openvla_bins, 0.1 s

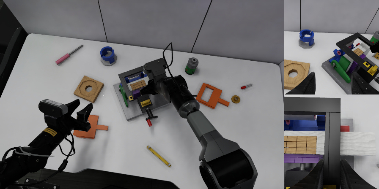R 47 -40 827, -20 -9 98, 93 -34 15, 18. L -189 35 695, 42 -58 70, 91 26 -33, 44. Camera 870, 0 -38 -92

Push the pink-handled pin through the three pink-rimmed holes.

128 128 129 128 128 128 0 128 128 128 128 128 128 109
